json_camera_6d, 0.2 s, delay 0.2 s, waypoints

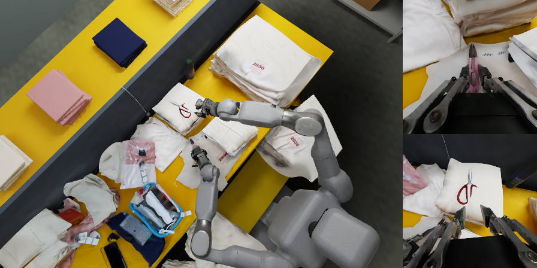R -29 -142 1279, -51 -9 85, 37 -92 12, 38. L -42 86 1423, -31 -43 85, 88 -46 9, 21. Camera 1428, 0 -20 -98
{"right": {"position": [-0.029, -0.142, 1.279], "rotation": [-0.776, -0.376, -0.506, 0.369, -0.922, 0.119], "gripper": 0.038}, "left": {"position": [-0.042, 0.086, 1.423], "rotation": [-0.349, -0.776, -0.526, 0.884, -0.459, 0.091], "gripper": 0.021}}

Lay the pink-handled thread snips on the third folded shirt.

{"right": {"position": [-0.012, -0.140, 1.268], "rotation": [-0.777, -0.375, -0.505, 0.369, -0.922, 0.117], "gripper": 0.038}, "left": {"position": [-0.042, 0.080, 1.393], "rotation": [-0.353, -0.782, -0.514, 0.880, -0.464, 0.101], "gripper": 0.000}}
